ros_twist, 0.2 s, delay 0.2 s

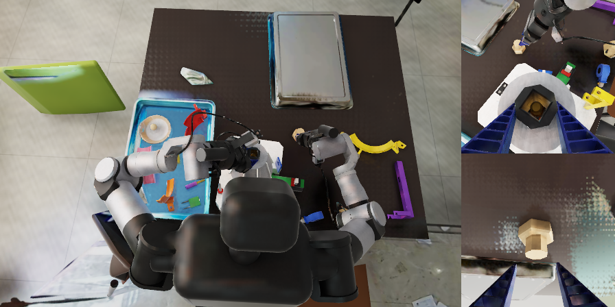R 534 -257 78, 48 13 -87, -29 96 -1, 50. L 340 -29 318, 34 -63 -70, -88 -47 0, 47. Camera -47 22 1341, 35 2 -94, 4 -100 -1

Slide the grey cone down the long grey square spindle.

right_twist: {linear: {x: 0.000, y: 0.000, z: 0.000}, angular: {x: 0.00, y: 0.00, z: 0.00}}
right_gripper: {position: 0.051}
left_twist: {linear: {x: 0.003, y: 0.002, z: -0.039}, angular: {x: 0.00, y: 0.00, z: 0.00}}
left_gripper: {position: 0.001}
